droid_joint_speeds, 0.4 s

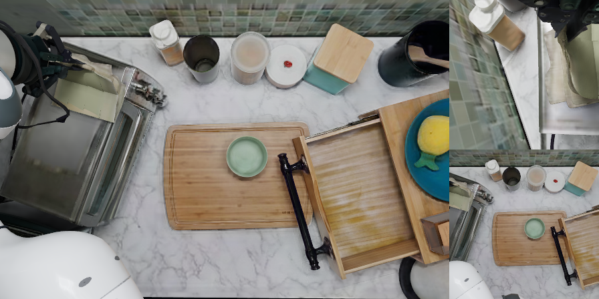R joints 22 40 16 -57 -27 102 -29, 704 344 298, 26 -13 -96, -89 36 -29, 8. Camera 506 33 946, 4 2 -100, 0 -100 -2

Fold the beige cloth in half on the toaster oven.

[0.00, 0.00, 0.00, -0.01, 0.00, 0.00, 0.00, 1.00]
